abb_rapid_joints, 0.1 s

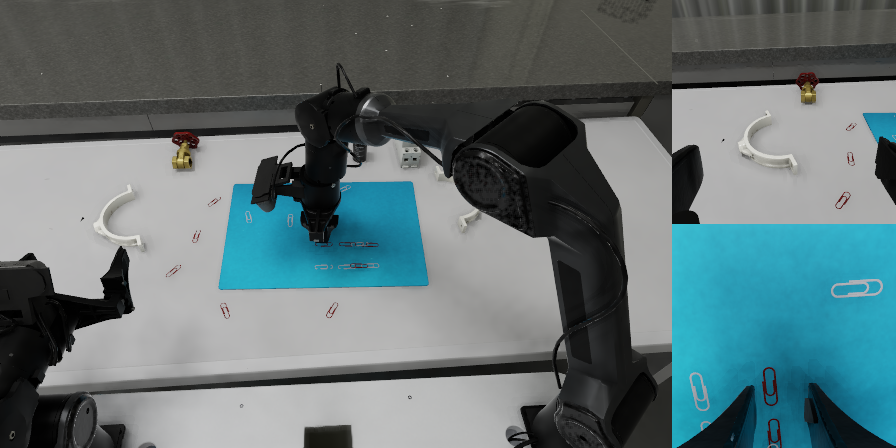R joints 40 122 -92 2 63 -43, 317 2 33, 0 0 -100, 99 -10 0, 25. L joints -1 0 0 -1 13 0, 181 295 150, 98 4 -19, 3 -100 -4, 100. Camera -148 -5 596, 64 -2 -76, -4 -100 0
T_ROB_R: MoveAbsJ [40.2,122.2,-92.2,2.5,63.1,-43.0], vmax, fine, tool0;
T_ROB_R: g_MoveTo 25.3;
T_ROB_L: MoveAbsJ [-0.6,-0.1,0.4,-1.1,13.2,-0.4], vmax, fine, tool0;
T_ROB_L: g_MoveTo 99.8;

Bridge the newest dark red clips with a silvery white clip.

T_ROB_R: MoveAbsJ [41.2,124.8,-99.9,1.4,66.9,-29.5], vmax, fine, tool0;
T_ROB_R: g_MoveTo 26.8;
